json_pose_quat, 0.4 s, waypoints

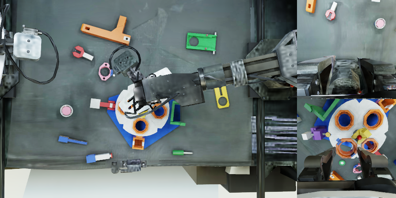R -94 -37 131, 0 0 -100, -61 79 -1, 47. L -7 287 242, 0 -9 -100, -100 -1 0, 39. Camera -122 0 852, 3 -6 -100, 0 -100 6
{"right": {"position": [-0.094, -0.037, 0.131], "rotation": [0.001, -0.320, 0.947, -0.003], "gripper": 0.047}, "left": {"position": [-0.007, 0.287, 0.242], "rotation": [0.030, 0.708, -0.705, 0.030], "gripper": 0.039}}

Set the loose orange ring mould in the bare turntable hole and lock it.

{"right": {"position": [-0.087, -0.032, 0.124], "rotation": [0.002, -0.325, 0.946, 0.001], "gripper": 0.004}, "left": {"rotation": [0.033, 0.707, -0.706, 0.029]}}
